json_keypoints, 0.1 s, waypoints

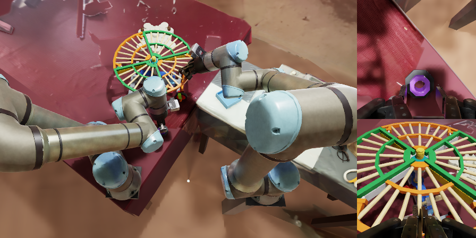R 465 56 198, 32 64 -70, 91 -40 5, 8. L 253 150 56, -1 -1 -100, -95 -31 1, 48. Camera -198 44 975, 47 3 -88, 3 -100 -1
{"right": {"points": [426.8, -20.8, 281.8, 452.6, 61.5, 197.2, 477.8, 50.4, 198.7]}, "left": {"points": [253.6, 150.8, 176.2, 220.7, 139.3, 56.5, 285.2, 160.6, 56.0]}}

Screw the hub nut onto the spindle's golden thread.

{"right": {"points": [426.4, -20.8, 282.4, 455.6, 59.9, 197.9, 473.9, 51.9, 198.9]}, "left": {"points": [253.5, 151.5, 162.7, 217.6, 139.1, 43.0, 288.0, 160.7, 42.3]}}
